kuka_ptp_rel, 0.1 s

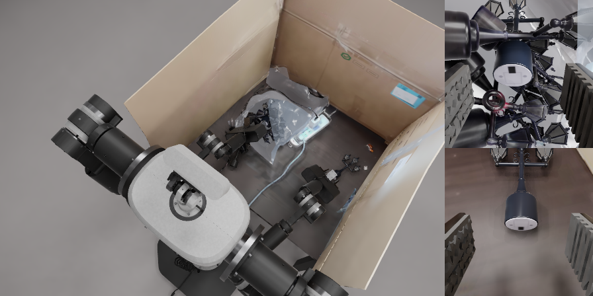R joints 96 -112 -85 -106 -27 63 5, 490 -267 84, 69 -19 -69, -26 -96 0, 50. L joints 87 113 102 96 31 -48 124, 488 90 95, 83 -2 -55, 38 -71 60, 46. Camera -102 -191 1559, 27 21 -94, 62 -78 0

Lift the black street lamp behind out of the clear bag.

R: GRIP(49.4)
L: PTP_REL {A1 -3.09, A2 -0.69, A3 -0.59, A4 -4.73, A5 0.18, A6 1.38, A7 -0.99}
L: GRIP(47.3)
